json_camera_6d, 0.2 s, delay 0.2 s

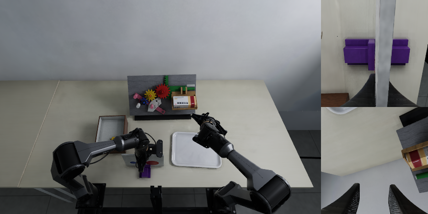R 225 61 922, 24 -18 95, -87 -48 13, 37. L -80 245 942, 1 56 83, -2 83 -56, 6. Camera 1030, -1 -56 -83
{"right": {"position": [0.225, 0.061, 0.922], "rotation": [-0.435, 0.860, 0.268, -0.868, -0.479, 0.132], "gripper": 0.037}, "left": {"position": [-0.080, 0.245, 0.942], "rotation": [1.000, 0.014, -0.021, -0.024, 0.831, -0.556], "gripper": 0.006}}

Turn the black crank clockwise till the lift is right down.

{"right": {"position": [0.225, 0.060, 0.922], "rotation": [-0.434, 0.860, 0.268, -0.868, -0.479, 0.131], "gripper": 0.038}, "left": {"position": [-0.081, 0.244, 0.943], "rotation": [1.000, 0.021, -0.021, -0.029, 0.834, -0.551], "gripper": 0.044}}
